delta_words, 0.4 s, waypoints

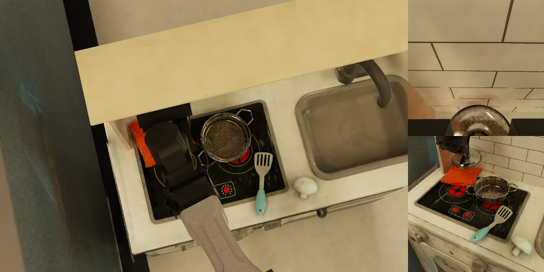R -68 1352 270, -20 60 77, 97 0 25, 13. Camera 1438, 0 98 18, 100 0 0

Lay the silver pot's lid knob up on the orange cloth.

R left 7 down 26 near 1 tipnear 3 cw 1 tipright 1 close 13
